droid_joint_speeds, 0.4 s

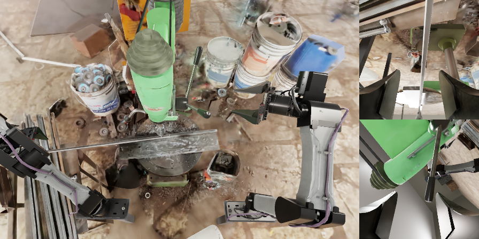R joints -7 77 99 -69 -63 81, 261 -174 446, 42 84 -33, -62 0 -78, 61. L joints 56 124 108 -78 3 -43, 242 604 100, 1 -8 -100, 99 15 0, 60. Camera -98 7 933, 51 -1 -86, 2 -100 2

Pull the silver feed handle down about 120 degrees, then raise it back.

[-0.01, -0.02, -0.04, 0.04, -0.01, 0.02, 0.30, 0.00, 0.00, 0.00, 0.00, 0.00, 0.00, 0.30]
